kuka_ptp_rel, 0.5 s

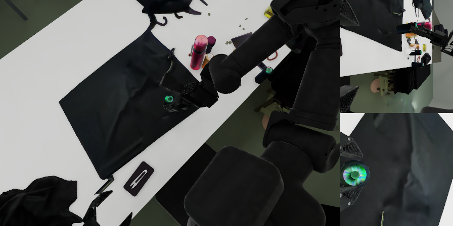R joints 44 -128 -24 -140 -128 5 -39, 387 -156 210, 45 20 -87, 40 -92 0, 50. L joints 2 109 -52 -114 50 -47 -42, 221 240 253, 3 -91 -41, -100 -3 0, 100. Camera 195 31 994, 18 -18 -97, -71 -71 0

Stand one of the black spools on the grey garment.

R: PTP_REL {A1 8.39, A2 -13.32, A3 -11.01, A4 7.85, A5 -9.54, A6 -4.60, A7 -1.38}
R: GRIP(7.8)
L: GRIP(100.1)
